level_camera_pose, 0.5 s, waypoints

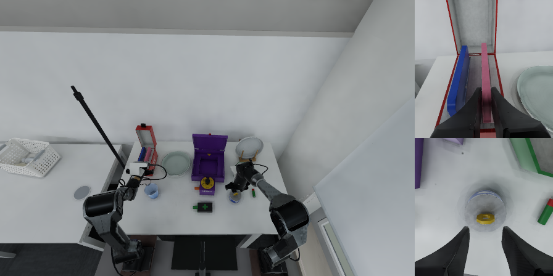R 174 842 376, 0 100 0, 97 0 23, 36. L -349 822 527, 2 33 94, 100 -1 -2, 9. Camera 934, 1 75 66, 100 -2 0
R543710344500600500597500523036 L413706382502533594600499498009

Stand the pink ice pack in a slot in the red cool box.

R544710344500600500597500524037 L413707382502532595600499498000
